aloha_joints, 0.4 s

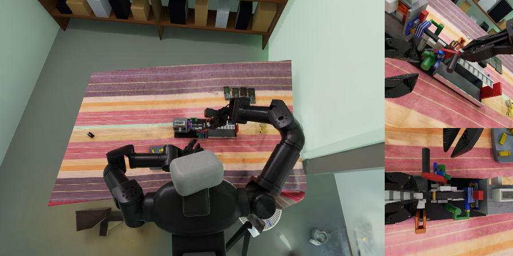R joints 69 -147 -38 -99 -70 17 23, 440 -122 112, 2 37 -93, 100 -8 0, 12. L joints -49 38 -93 -127 61 48 55, 334 -28 92, 63 -39 -67, -76 -50 -42, 21. Camera 66 0 1286, 30 0 -96, -5 -100 -2
[-0.851, 0.660, -1.630, -2.223, 1.058, 0.836, 0.965, 0.23, 1.212, -2.561, -0.655, -1.727, -1.230, 0.301, 0.401, 0.13]

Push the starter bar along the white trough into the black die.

[-0.851, 0.660, -1.630, -2.223, 1.058, 0.836, 0.965, 0.24, 1.220, -2.580, -0.668, -1.719, -1.245, 0.310, 0.394, 0.00]
